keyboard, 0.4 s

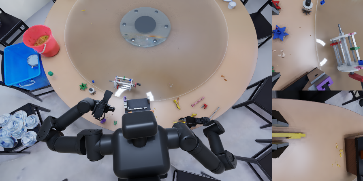R 363 1234 135, -65 76 2, 2 -1 100, 34. L -244 1037 248, -3 93 38, 91 18 -38, 107. Camera 1258, -2 94 33, 100 2 0

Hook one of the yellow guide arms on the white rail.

R> w1 x34
